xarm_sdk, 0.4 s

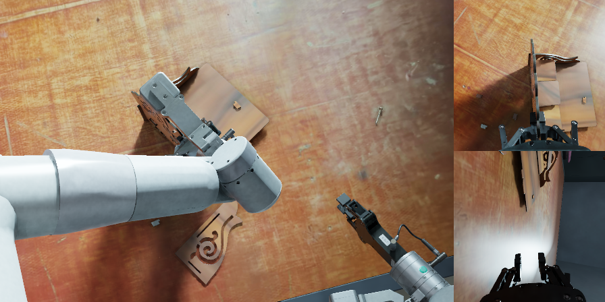R 275 -195 97, 84 42 -35, 31 16 94, 23. L 418 66 191, 50 29 -82, 58 -81 6, 3. Camera 143 44 1075, 26 -5 -96, -17 -98 0
right.set_servo_cartesian([275.3, -194.6, 96.7, 110.3, 0.1, 116.6])
right.set_gripper_position(280)
left.set_servo_cartesian([417.7, 65.9, 191.1, 175.8, -35.1, 37.9])
left.set_gripper_position(36)

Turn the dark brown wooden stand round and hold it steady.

right.set_servo_cartesian([275.3, -194.4, 96.6, 110.3, 0.2, 116.6])
right.set_gripper_position(293)
left.set_servo_cartesian([415.7, 64.6, 198.6, 176.1, -35.0, 31.4])
left.set_gripper_position(4)
